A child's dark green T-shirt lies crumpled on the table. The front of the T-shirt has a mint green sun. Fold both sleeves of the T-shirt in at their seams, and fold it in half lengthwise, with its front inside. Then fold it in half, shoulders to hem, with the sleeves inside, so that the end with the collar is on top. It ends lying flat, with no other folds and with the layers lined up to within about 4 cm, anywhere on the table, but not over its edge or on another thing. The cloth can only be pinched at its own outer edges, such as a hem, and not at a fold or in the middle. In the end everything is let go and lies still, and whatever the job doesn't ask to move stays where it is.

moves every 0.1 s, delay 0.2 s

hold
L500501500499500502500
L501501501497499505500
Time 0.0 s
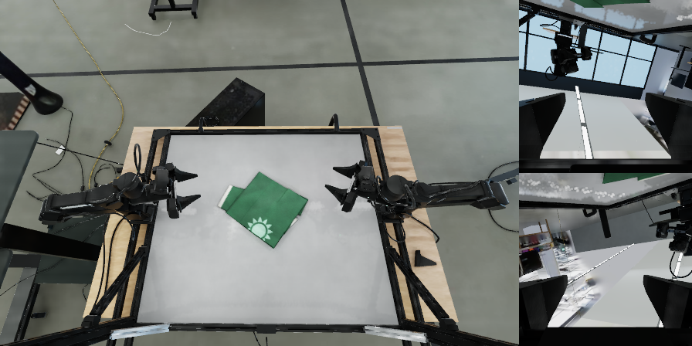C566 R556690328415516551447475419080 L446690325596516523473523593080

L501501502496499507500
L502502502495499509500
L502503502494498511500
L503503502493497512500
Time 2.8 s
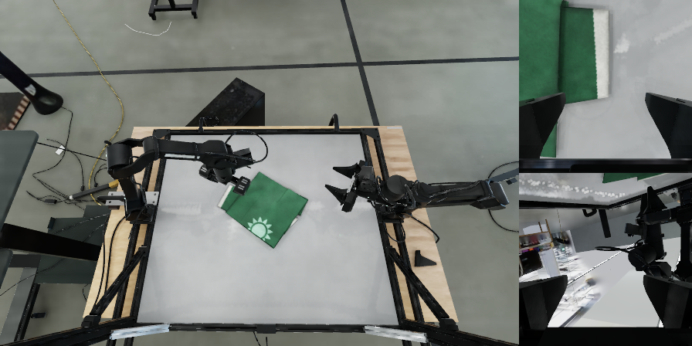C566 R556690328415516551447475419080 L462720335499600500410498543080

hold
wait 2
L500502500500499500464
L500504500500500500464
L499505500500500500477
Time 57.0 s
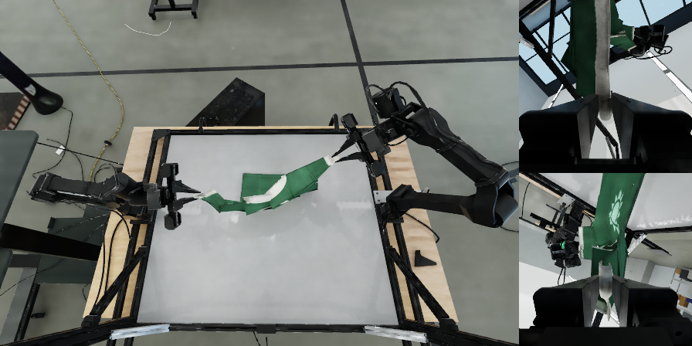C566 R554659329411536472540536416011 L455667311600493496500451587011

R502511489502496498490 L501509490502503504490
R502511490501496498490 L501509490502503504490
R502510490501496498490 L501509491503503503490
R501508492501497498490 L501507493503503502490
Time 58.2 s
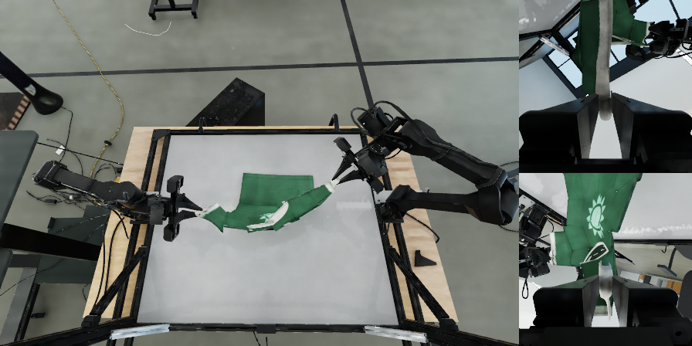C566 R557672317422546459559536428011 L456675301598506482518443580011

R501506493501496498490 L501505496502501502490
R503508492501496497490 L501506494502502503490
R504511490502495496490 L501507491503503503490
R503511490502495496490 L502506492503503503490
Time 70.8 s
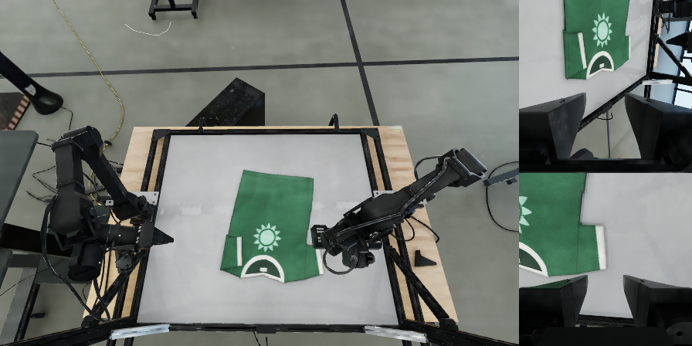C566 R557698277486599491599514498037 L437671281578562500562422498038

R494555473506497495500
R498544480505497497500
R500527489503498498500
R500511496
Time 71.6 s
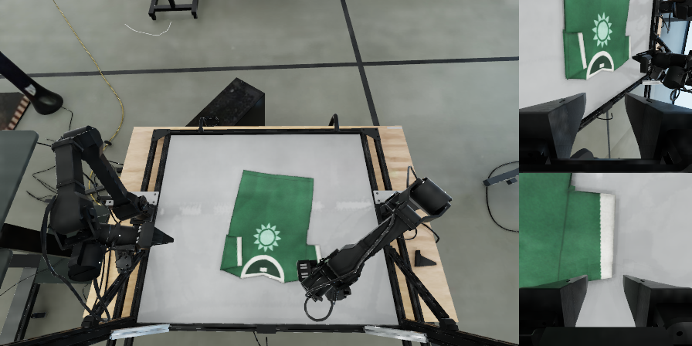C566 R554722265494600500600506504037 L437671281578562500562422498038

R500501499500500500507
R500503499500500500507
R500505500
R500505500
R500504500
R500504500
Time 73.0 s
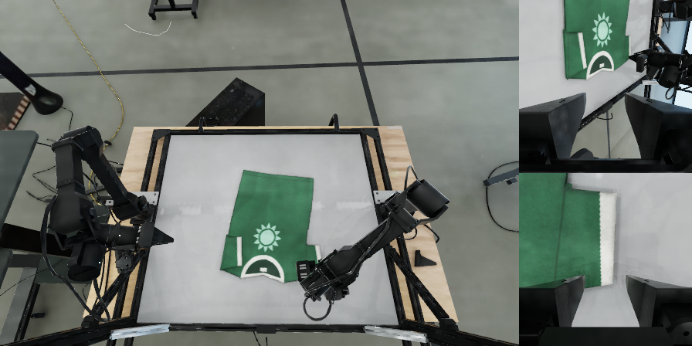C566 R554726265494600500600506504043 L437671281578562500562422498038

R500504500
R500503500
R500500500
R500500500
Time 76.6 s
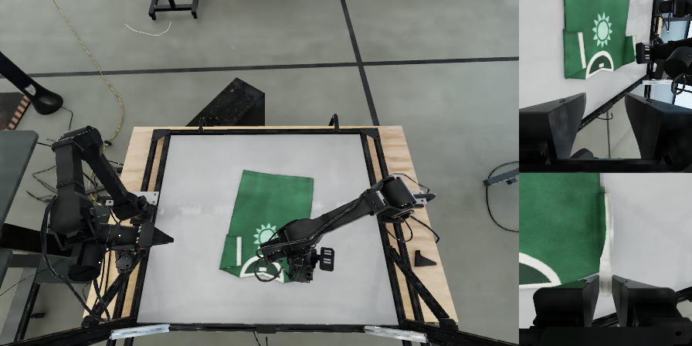C566 R536711267513595473595480476011 L437671281578562500562422498038

R488507501499504496490
R488507502500505495490
R490506502500504496490
R495503501
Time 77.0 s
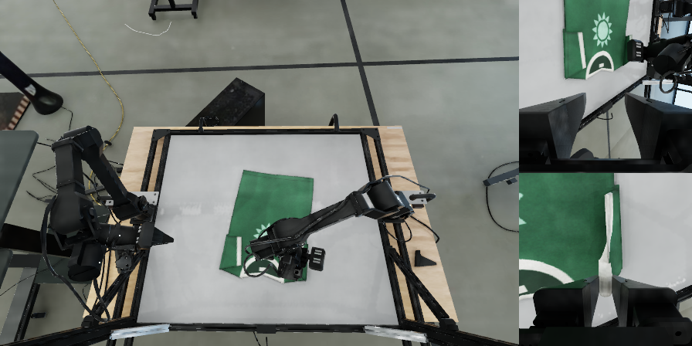C566 R532714268516594472592475471011 L437671281578562500562422498038

hold
R501500500500500500527
R500499500499500500527
R500499500500500500521
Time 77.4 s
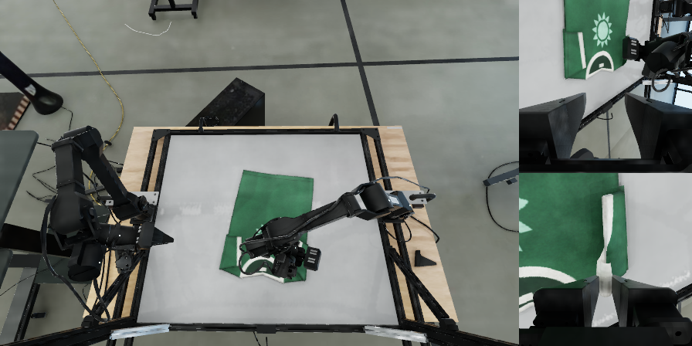C566 R530716268519594471591472468016 L437671281578562500562422498038

R500499500500500500505
hold
hold
hold
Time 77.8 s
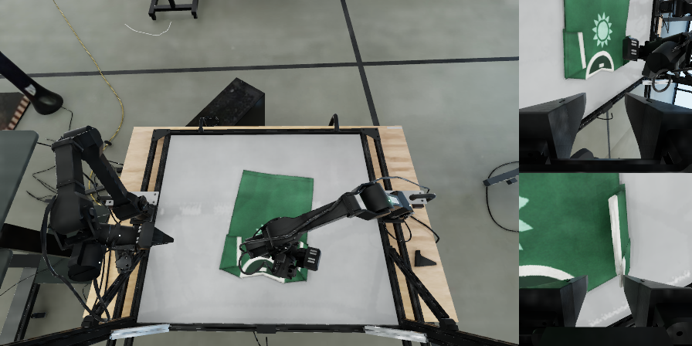C566 R530715268518594471591472468037 L437671281578562500562422498038

R508478499
R516456500
R531451499499501502500
R541458498
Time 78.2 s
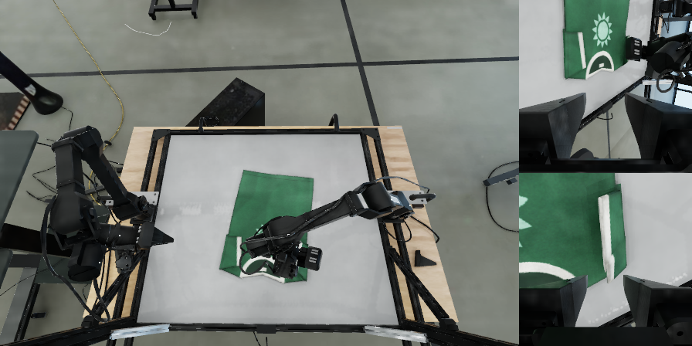C566 R531710268518594471591473468037 L437671281578562500562422498038

R545463498499501503500
R544463499498502505500
R528478500499501503500
R508494500
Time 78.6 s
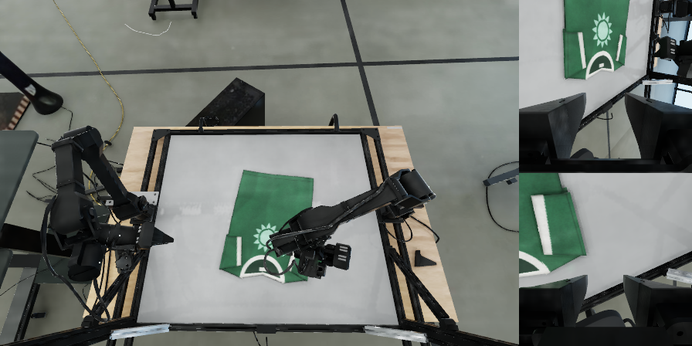C566 R550690268513594469592476467037 L437671281578562500562422498038

hold
hold
hold
hold
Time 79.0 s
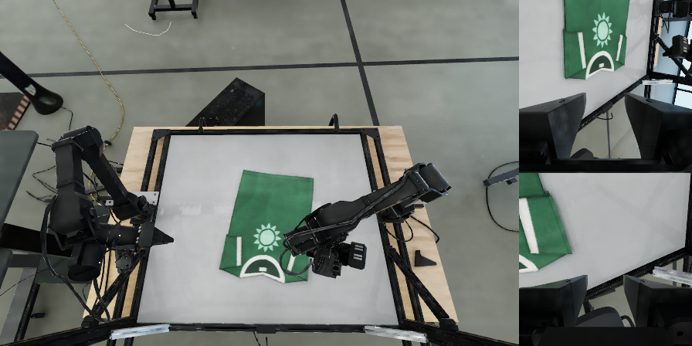C566 R552689268513594469591477467037 L437671281578562500562422498038

R493502501500500501500
R473507506501499506500
R448515514503498512500
R424523523506497517500
R410529535509496520500
R403534547512495521500
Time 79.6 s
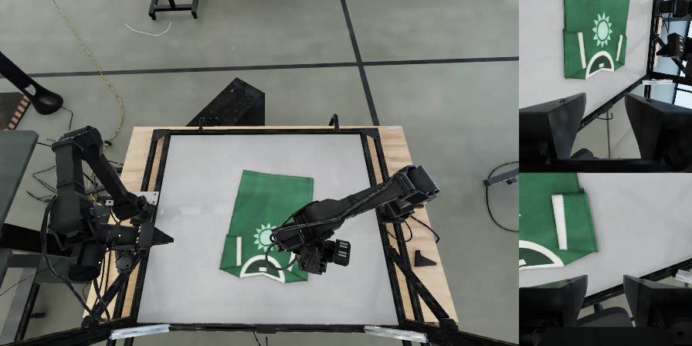C566 R534695273500596473594491469037 L437671281578562500562422498038

R404537559514496520500
R411538566516497519500
R424536569516498516500
R440531565515499513500
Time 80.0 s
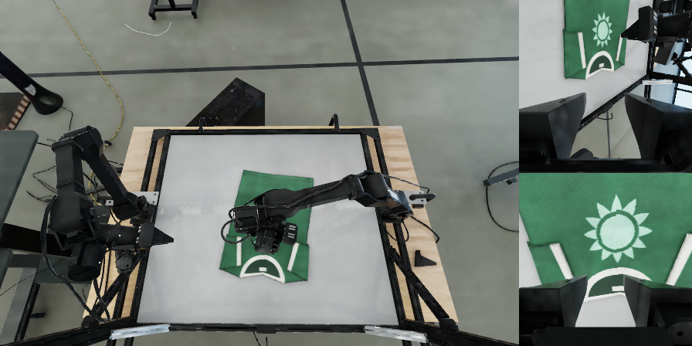C566 R496711295474596490594523476037 L437671281578562500562422498038

R458525553512499509500
R476516532508500505500
R491506512503500502500
R498501502
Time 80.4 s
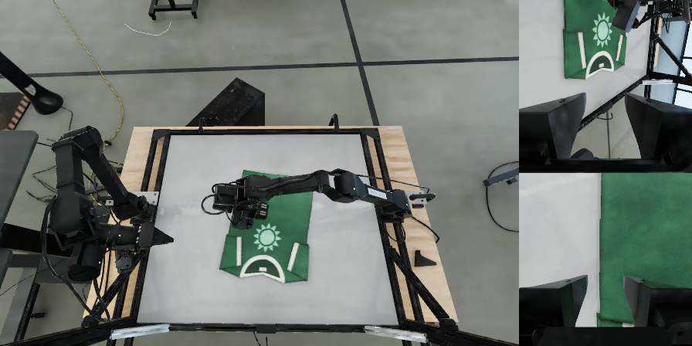C566 R479722315462593504591538482037 L437671281578562500562422498038

hold
hold
hold
hold
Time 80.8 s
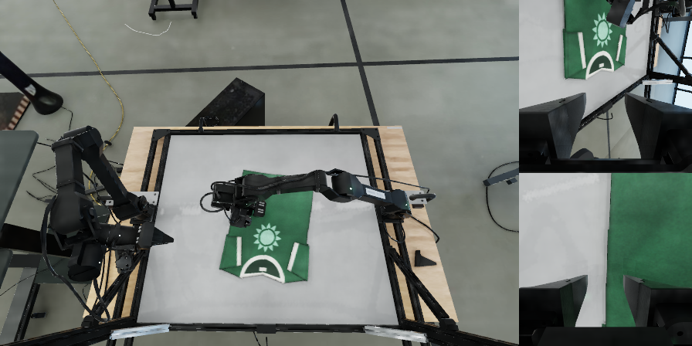C566 R478722317461592506590539483037 L437671281578562500562422498038

R500502500500500500490
R500504500500500500490
R501505500500500499494
R500505499
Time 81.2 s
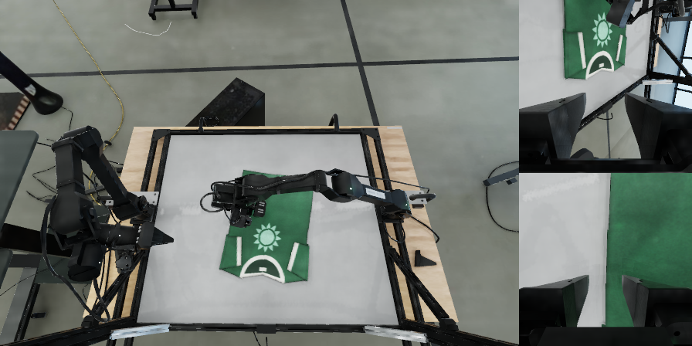C566 R478723317462592506591539483029 L437671281578562500562422498038

R500503500
R500503499
R500504499
R500505500
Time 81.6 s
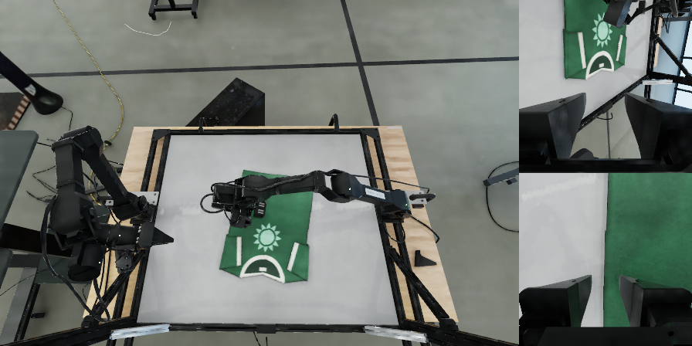C566 R478725317462592506591538483028 L437671281578562500562422498038

R500504500
R501504500
R500504500
R500505500
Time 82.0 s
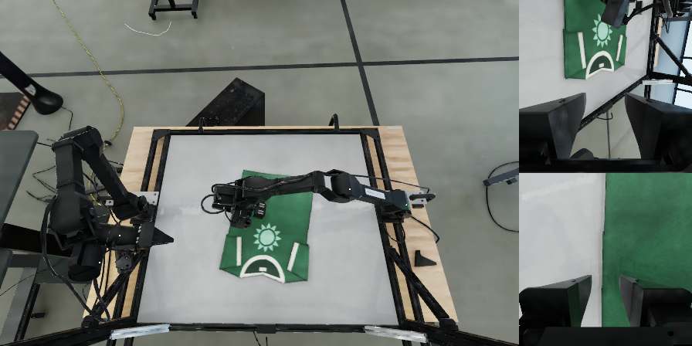C566 R478726317462592506591538483028 L437671281578562500562422498038

R500504500
R500505500
R500503500
R500500500
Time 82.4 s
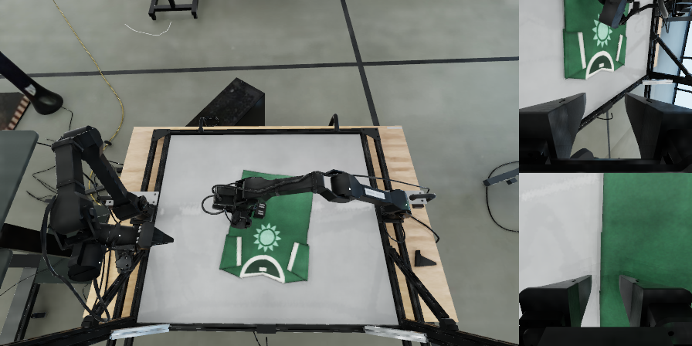C566 R478728317462592506591538483028 L437671281578562500562422498038

hold
hold
hold
hold
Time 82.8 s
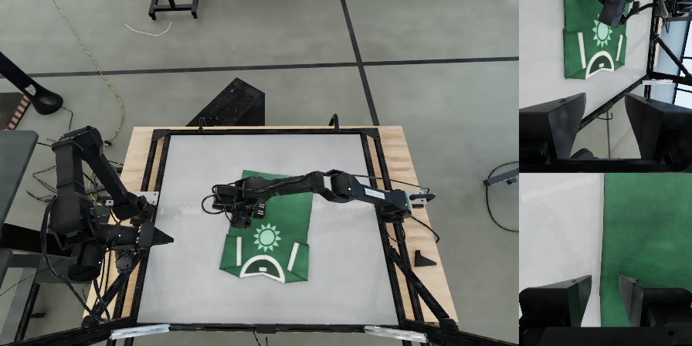C566 R478727317462592506591539483028 L437671281578562500562422498038

R500501499500500500471
R500501499500500500471
R500500500500500500484
R500500500500500500489
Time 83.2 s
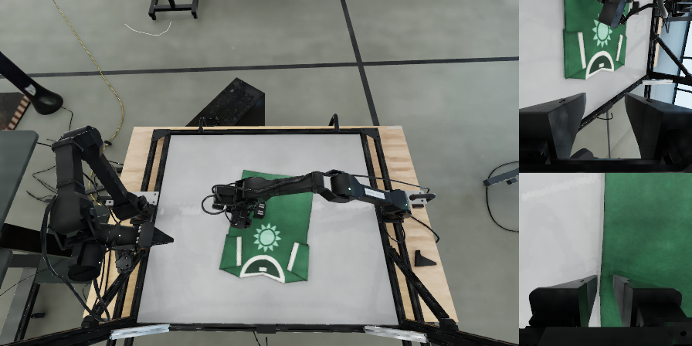C566 R478728317462592506591539483014 L437671281578562500562422498038

R500499500500500500489
R500499500500500500489
hold
hold
R499501500
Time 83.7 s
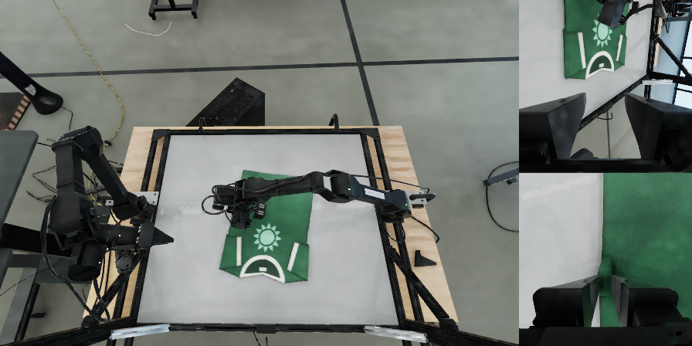C566 R478728317462592506591538483012 L437671281578562500562422498038

hold
R500500500
R500500500
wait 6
R502476500501500506490
R504452500502500511490
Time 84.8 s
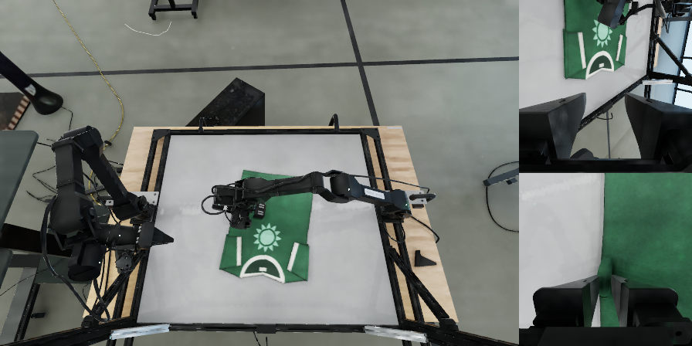C566 R478728317462592506591538483012 L437671281578562500562422498038

R511440499502500513490
R518441498502500512490
R530451496502500510490
R536455494502500509490
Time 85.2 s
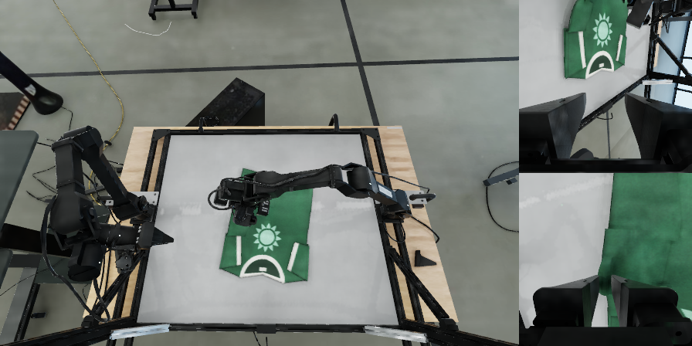C566 R481711316450586507585550484012 L437671281578562500562422498038

R529473495501500506490
R518486497500500503490
R513494499
R513493499500500502490
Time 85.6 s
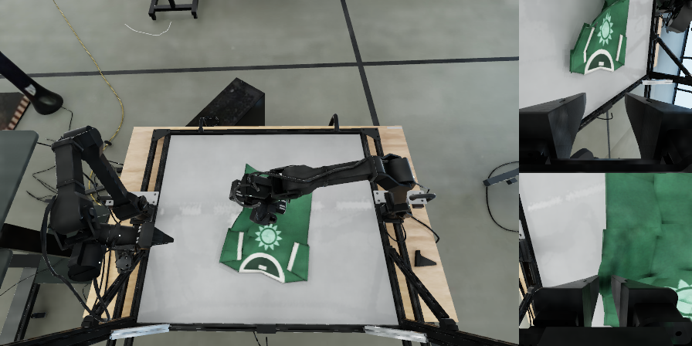C566 R493696314441580508579560486012 L437671281578562500562422498038

R513492498
R513493498501500502490
R513492498
R513494498500500502490
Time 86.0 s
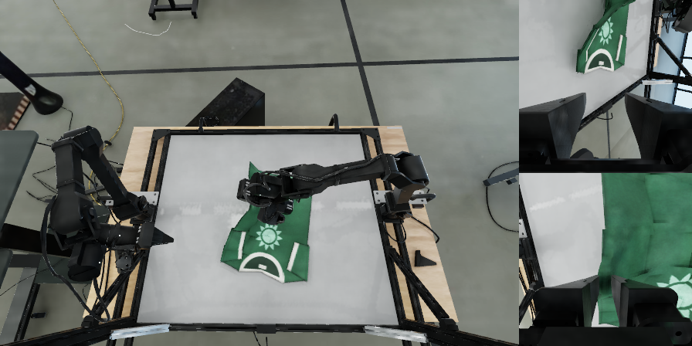C566 R498693314439579509578561486012 L437671281578562500562422498038

R513495498
R514497498
R514497498501501501490
R514497498501500502490
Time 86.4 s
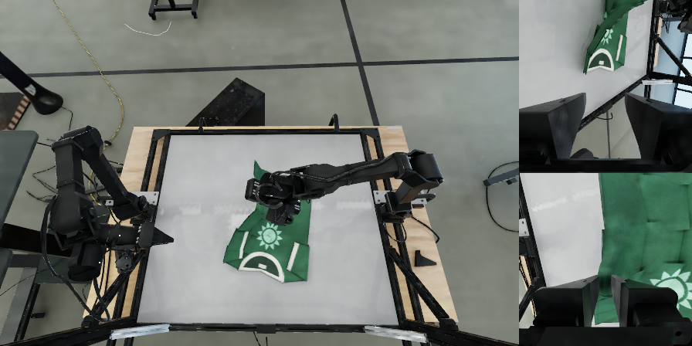C566 R503691313438578509577563486012 L437671281578562500562422498038

R515497498
R514497498500500502490
R514497498
R514498498
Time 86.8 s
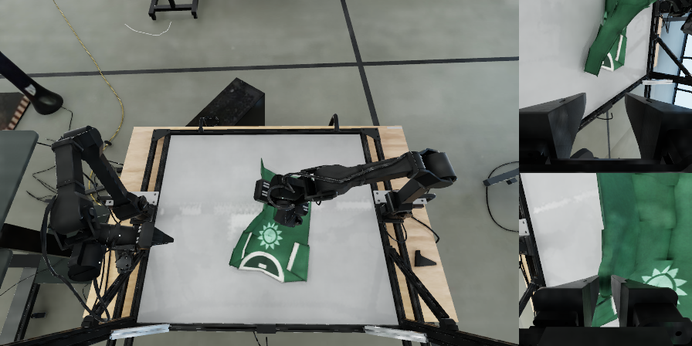C566 R508690312437577510576564486012 L437671281578562500562422498038

R514500498500500502490
R514501498
R514502498
R514502498500500501490
